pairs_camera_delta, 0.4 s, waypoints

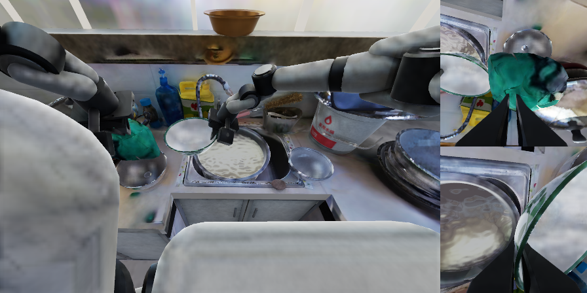R -24 -34 556, -44 63 64, -90 -30 -32, 7. L -227 -38 372, -7 44 89, -97 16 -15, 9. Base. Camera 533, 1 -70 -72

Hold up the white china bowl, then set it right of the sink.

R: rotation rx=+0.0 ry=+0.1 rz=-0.1 grip=-7 | L: position x=+8 y=-16 z=-7 rotation rx=+1.9 ry=+0.5 rz=+1.9 grip=-9 | base forward=+0 left=+0 turn_left=+0.0
